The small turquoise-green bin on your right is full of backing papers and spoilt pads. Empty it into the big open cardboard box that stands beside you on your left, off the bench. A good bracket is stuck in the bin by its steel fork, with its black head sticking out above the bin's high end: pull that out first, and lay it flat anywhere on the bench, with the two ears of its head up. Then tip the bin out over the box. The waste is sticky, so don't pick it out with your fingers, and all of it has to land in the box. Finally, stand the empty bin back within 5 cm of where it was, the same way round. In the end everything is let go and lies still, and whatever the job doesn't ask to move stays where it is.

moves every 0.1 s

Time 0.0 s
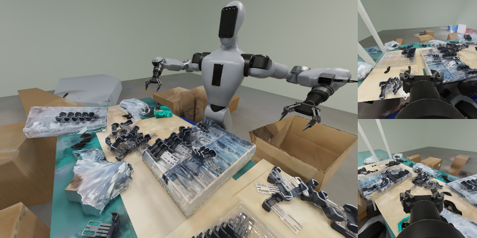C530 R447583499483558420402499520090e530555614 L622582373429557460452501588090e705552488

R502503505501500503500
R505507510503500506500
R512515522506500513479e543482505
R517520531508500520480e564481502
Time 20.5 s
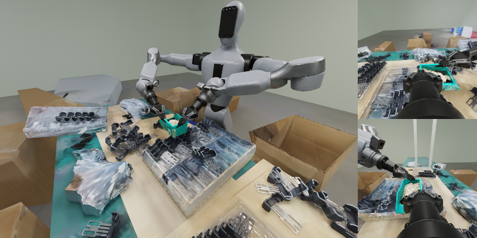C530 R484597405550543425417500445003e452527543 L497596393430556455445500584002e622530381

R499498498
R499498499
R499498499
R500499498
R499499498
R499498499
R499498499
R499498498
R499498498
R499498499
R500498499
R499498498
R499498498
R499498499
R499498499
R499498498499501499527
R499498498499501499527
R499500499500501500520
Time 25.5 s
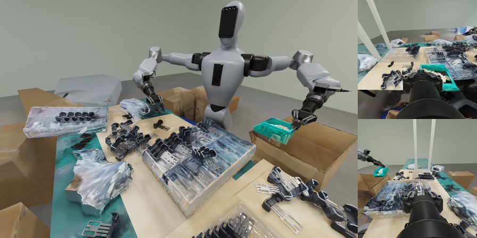C530 R479584412550542424416500445028e454525553 L632593376432555452442500582002e704530498

L570508519501494499499e482508543
L568506519501494500499
L569506520500494500499
L571507520500494500499
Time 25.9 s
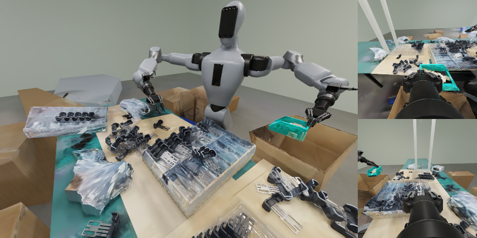C530 R479584412550542424416500445028e454525553 L656594384435555448438501578002e699531511

L570508521501494500499e490509517
L571508521501494500499e493512512
L566504518500495500499
L562505517500495500499
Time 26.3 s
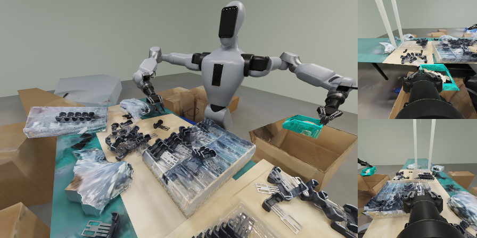C530 R479584412550542424416500445028e454525553 L685597394438556445433500574002e696533516

L549504514500496500499
L540504511500496500499
L525503507
L516502504
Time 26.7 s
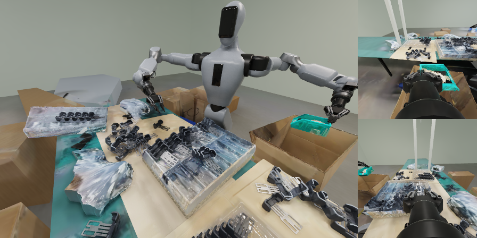C530 R479584412550542424416500445028e454525553 L699598398441556442430501572002e696534516

L506501502
L502501500e501495498
Le501495499
hold
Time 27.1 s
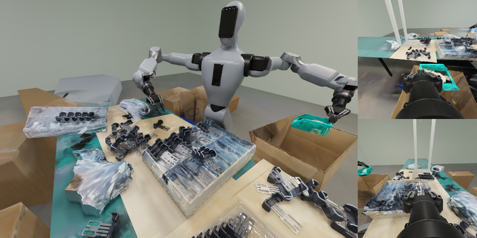C530 R479584412550542424416500445028e454525553 L701598398440556442430501572002e696533515

hold
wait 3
L499501500499499497499
L499502499497499495499
L495504500494500489499
